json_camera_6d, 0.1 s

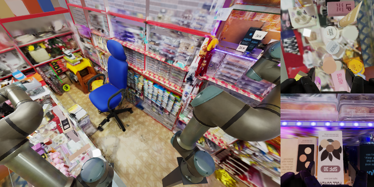R 810 -283 697, 64 -31 71, -75 -47 47, 69. L -965 195 874, -1 68 73, -80 43 -42, 62. Camera 925, 1 -69 -73
{"right": {"position": [0.810, -0.283, 0.697], "rotation": [-0.194, 0.827, 0.529, -0.748, -0.473, 0.466], "gripper": 0.069}, "left": {"position": [-0.965, 0.195, 0.874], "rotation": [0.600, 0.586, -0.544, -0.800, 0.433, -0.416], "gripper": 0.062}}

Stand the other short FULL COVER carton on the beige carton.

{"right": {"position": [0.814, -0.285, 0.701], "rotation": [-0.194, 0.826, 0.529, -0.747, -0.474, 0.467], "gripper": 0.069}, "left": {"position": [-0.965, 0.195, 0.874], "rotation": [0.600, 0.587, -0.543, -0.800, 0.432, -0.416], "gripper": 0.062}}
